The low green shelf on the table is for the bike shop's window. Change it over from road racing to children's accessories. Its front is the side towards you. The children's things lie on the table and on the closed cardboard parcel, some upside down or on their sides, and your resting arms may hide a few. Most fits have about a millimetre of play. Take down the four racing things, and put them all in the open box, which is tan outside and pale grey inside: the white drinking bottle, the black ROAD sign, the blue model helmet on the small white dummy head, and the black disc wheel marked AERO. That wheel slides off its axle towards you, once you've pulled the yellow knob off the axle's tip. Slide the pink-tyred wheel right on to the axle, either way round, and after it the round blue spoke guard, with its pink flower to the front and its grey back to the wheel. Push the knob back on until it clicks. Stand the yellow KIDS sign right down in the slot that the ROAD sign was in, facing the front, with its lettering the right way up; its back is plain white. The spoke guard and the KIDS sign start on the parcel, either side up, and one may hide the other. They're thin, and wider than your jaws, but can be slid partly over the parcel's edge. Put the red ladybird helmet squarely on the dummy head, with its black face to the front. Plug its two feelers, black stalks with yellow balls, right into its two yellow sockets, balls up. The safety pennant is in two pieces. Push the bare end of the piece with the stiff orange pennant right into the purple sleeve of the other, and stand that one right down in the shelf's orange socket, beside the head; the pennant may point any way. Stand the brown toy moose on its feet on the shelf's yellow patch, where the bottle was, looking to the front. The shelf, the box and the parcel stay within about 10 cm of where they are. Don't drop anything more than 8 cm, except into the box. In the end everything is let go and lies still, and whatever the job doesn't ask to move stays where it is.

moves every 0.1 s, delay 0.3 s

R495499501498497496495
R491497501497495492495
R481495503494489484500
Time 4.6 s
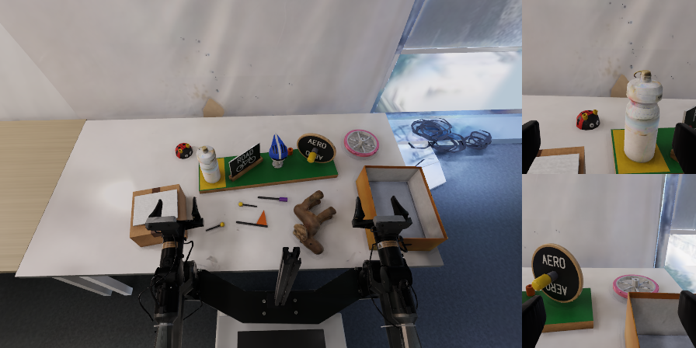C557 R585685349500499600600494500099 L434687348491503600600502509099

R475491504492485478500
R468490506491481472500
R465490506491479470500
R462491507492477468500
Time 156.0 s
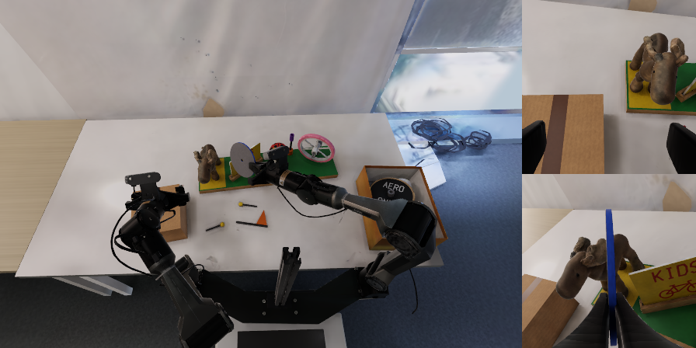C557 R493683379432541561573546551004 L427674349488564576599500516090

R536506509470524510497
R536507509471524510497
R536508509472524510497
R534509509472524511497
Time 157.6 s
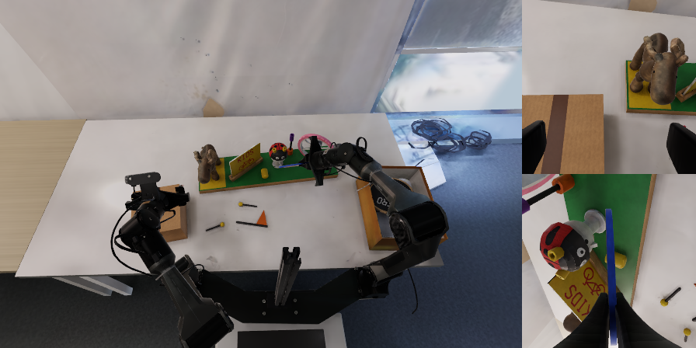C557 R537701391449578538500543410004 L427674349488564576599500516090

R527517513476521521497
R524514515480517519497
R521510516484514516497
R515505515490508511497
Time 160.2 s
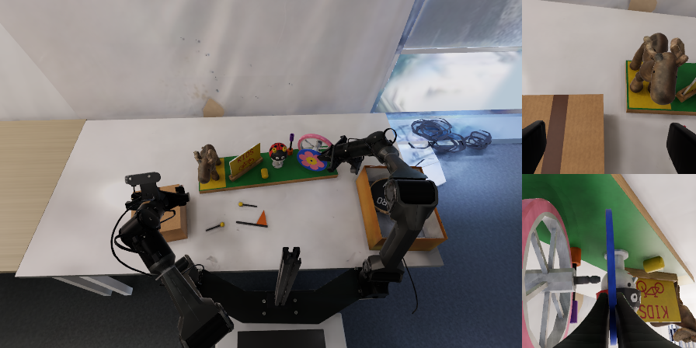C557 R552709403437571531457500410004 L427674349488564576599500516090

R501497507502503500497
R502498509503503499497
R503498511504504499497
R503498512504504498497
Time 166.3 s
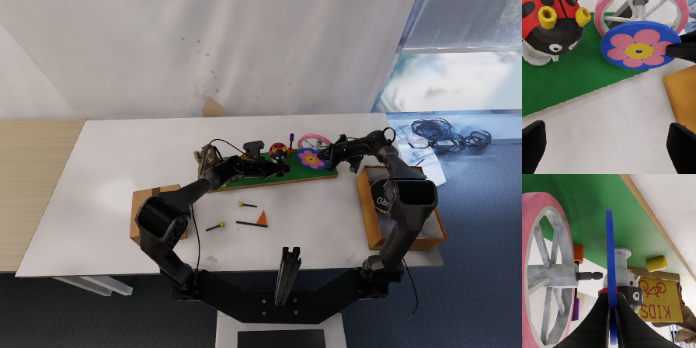C557 R552709403437572531457501410004 L517701385562567541578446470090

L521497508500500496500
L516495506500499496500
L513495505500499497500
L509493504
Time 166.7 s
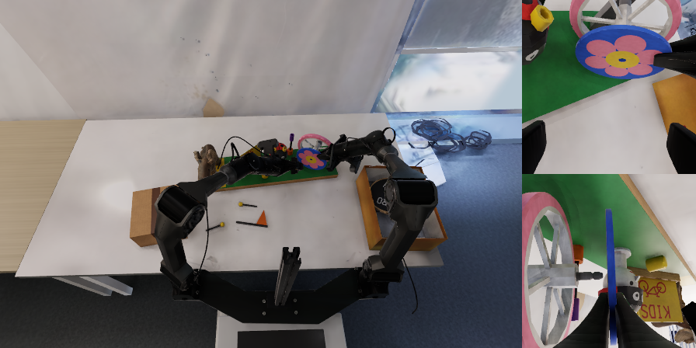C557 R552709403437572531457501410004 L527703389564566539577443471090

L505492503
L502493502
L501493502
L501493502
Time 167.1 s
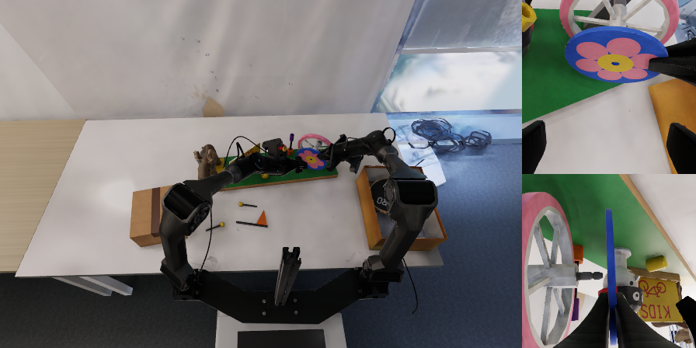C557 R552709403437572531457501410004 L530704389565565539576441473090

L502493502
L501494501
L501496501
L500497500
L500498500
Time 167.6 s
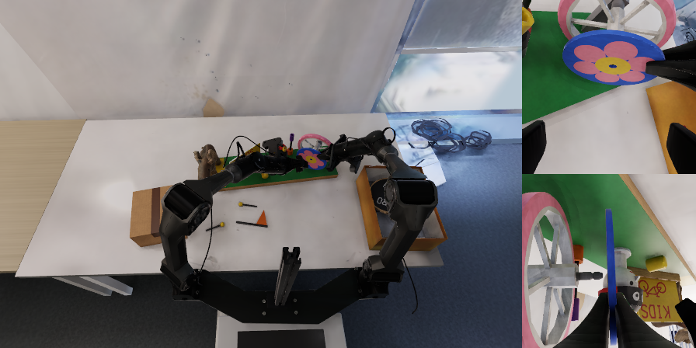C557 R552709403437572531457501410004 L530703390565565540576441472090

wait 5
R501500502
R502499504501502500497
R502499504
R502499504
R503499505502502499497
R504500505502503499497
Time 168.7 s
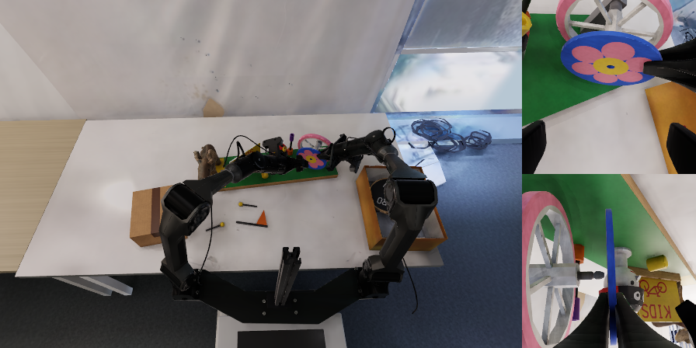C557 R552708404437571531457501410004 L530702390565564540576441472090

R504500508503503498497
R504500509503504498497
R504500510503504498497
R505500510501502499497
R506500511500500500497
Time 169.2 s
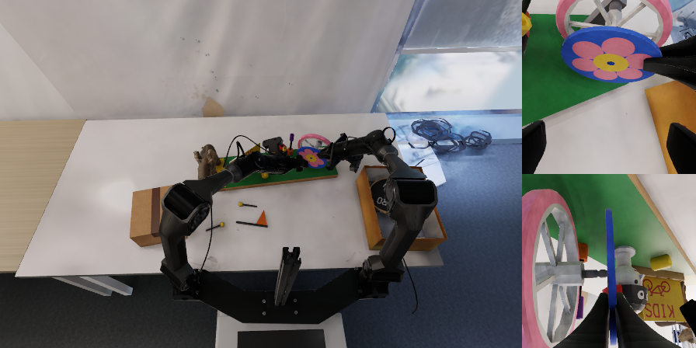C557 R552708405438571533455503411004 L530702390565564540576441472090

R506500511498498501497
R504500507
R503499507498499501497
R504500507498499501497
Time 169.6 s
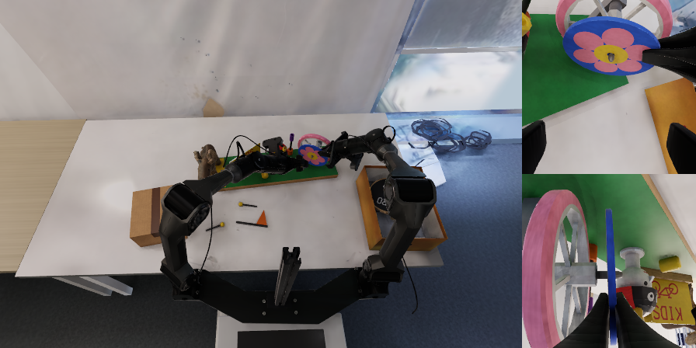C557 R554709408438571533456503410004 L530702390565564540576441472090

R504500508497498501497
R503499507
R502500504
R502500503
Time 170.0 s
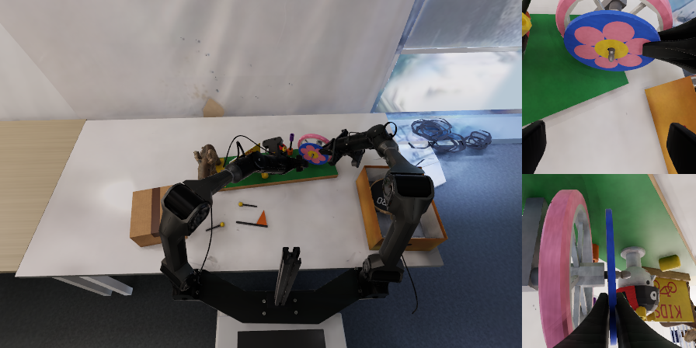C557 R555709410437571530458500409004 L530702390565564540576441472090

R501500503
R501500503
R501500503
R501500503
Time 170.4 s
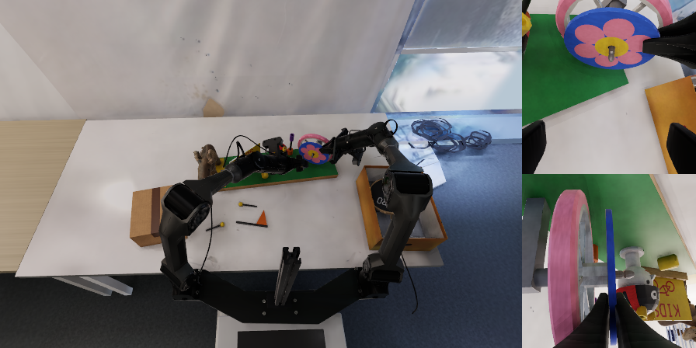C557 R555709410436571528459499409004 L530702390565564540576441472090

R501500502
hold
R501500501501500500514 L495505499505498502464
R501500501501500500507 L490510499509495504464
R508491497 L481521498515491508479
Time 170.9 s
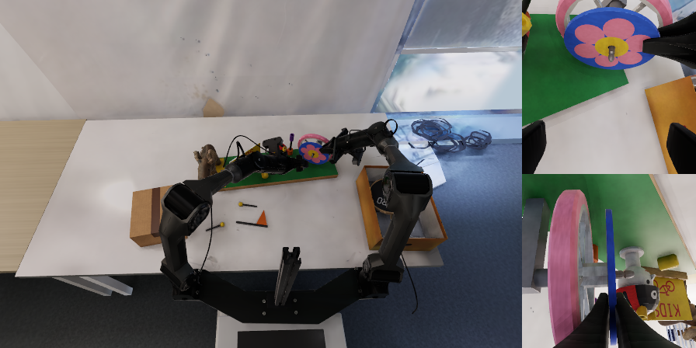C557 R555709410436572528459498409004 L530702390565564540576441472090

R515483492 L474528497519487512500
R524475484504498496500 L467534497522483515500
R530468477508495492500 L463535497524480517500
R529471469514488485500 L462532497520476519500
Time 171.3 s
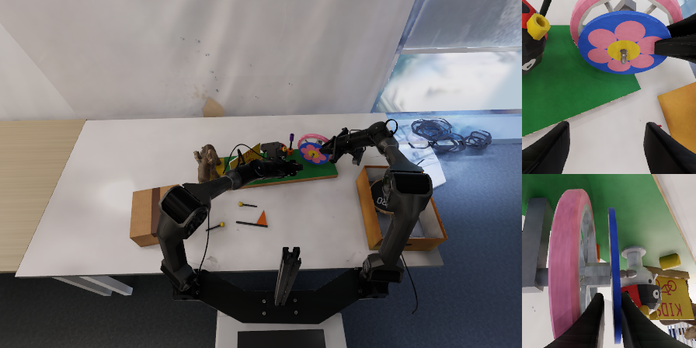C557 R557706411436571529458499409011 L524709389554562557584454470055

R526479462519483479500 L462530497516472521500
R523486459521480475500 L463529499510470521500
R522488460522479474500 L463528499506470521500
R521489463522479473500 L471524506503476517500
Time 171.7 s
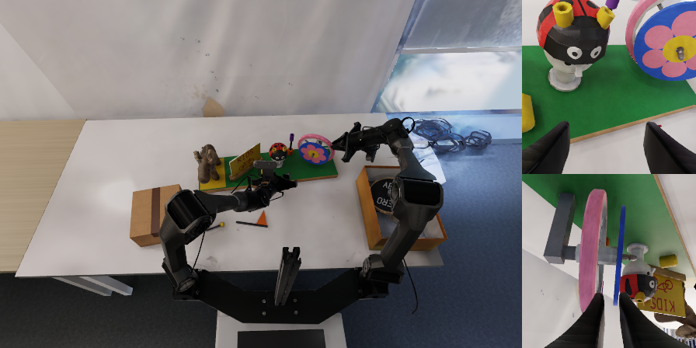C557 R565697405442574535466518408011 L515717388529554579595475482055

R521490463522479473500 L477521511502481514500
R521490463521479472500 L486517514501489508500
R521490463521478472500 L492514515500495504500
R520490464520478471500 L496511513
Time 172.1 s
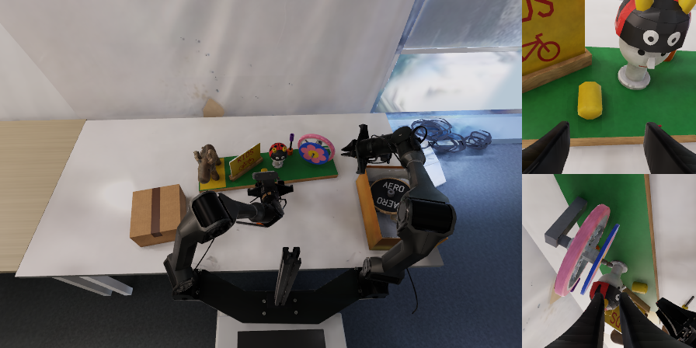C557 R572692394454578543497547412011 L504724389493551585599495510055

R520491464519478470500 L496509512
R519492464518478469500 L499507507
R519492464517478468500 L501506504
R519492463515478467500 L502506503
